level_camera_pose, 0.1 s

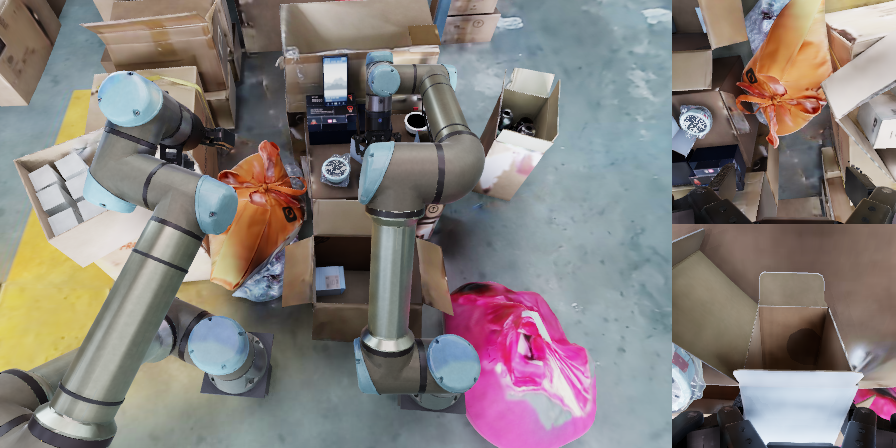R 141 999 772, 4 84 -54, 100 0 7, 66. L -269 671 573, 4 87 49, -100 1 7, 88. Camera 1403, 1 87 49, 100 -1 0
R535750443504584446600500507066 L433668393504587549400501507088

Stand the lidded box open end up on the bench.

R535749443504586449600500507065
